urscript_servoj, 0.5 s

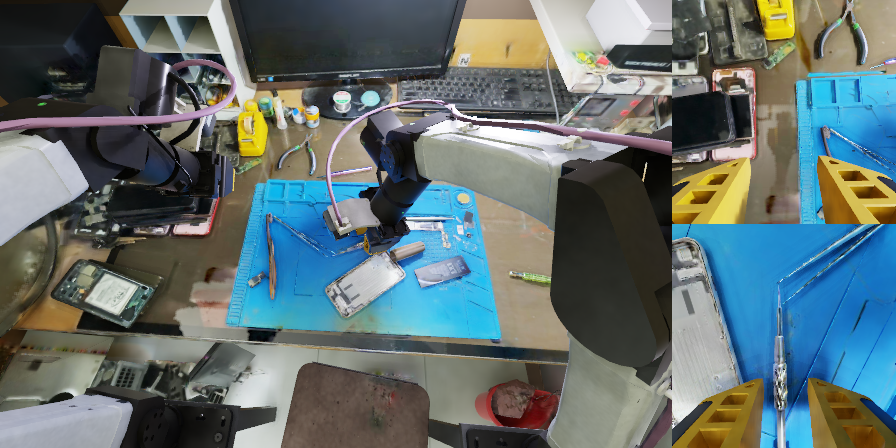R joints 30 122 87 -53 -21 -85, 322 -18 19, -14 33 -93, 91 42 1, 27. L joints -6 83 65 -43 -3 -5, 352 240 143, 48 0 -88, 0 -100 0, 42. Camera 59 3 546, 48 6 -87, 7 -100 -3
servoj([0.5237, 2.1217, 1.5225, -0.9270, -0.3639, -1.4764]) # right
rq_move(181) # right
servoj([-0.1105, 1.4463, 1.1321, -0.7551, -0.0541, -0.0923]) # left
rq_move(140) # left

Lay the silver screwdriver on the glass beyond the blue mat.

servoj([0.5237, 2.1218, 1.5077, -0.9173, -0.3639, -1.4764]) # right
